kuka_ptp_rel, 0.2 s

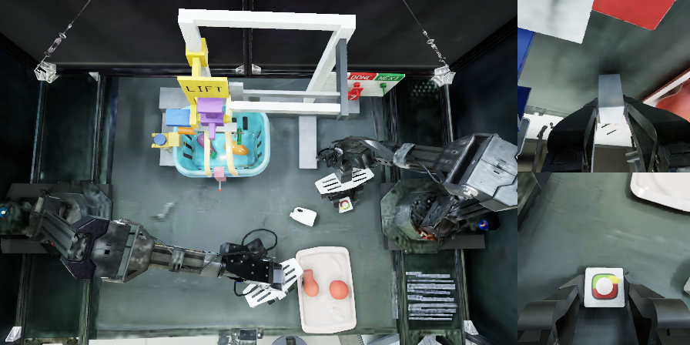R joints -35 14 45 24 64 21, 36 -274 19, -58 -19 -79, -30 95 0, 36. L joints -13 43 -19 -22 50 -125, -195 -83 37, -35 -22 -91, 53 -85 0, 20. Camera 1 -1 899, 14 -3 -99, 0 -100 3

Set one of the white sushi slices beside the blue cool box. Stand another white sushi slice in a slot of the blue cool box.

R: PTP_REL {A1 0.37, A2 -2.95, A3 -0.42, A4 -0.74, A5 2.79, A6 1.50}
R: GRIP(0.0)
L: PTP_REL {A1 0.06, A2 -1.33, A3 -0.48, A4 0.36, A5 1.86, A6 -0.63}
L: GRIP(0.0)
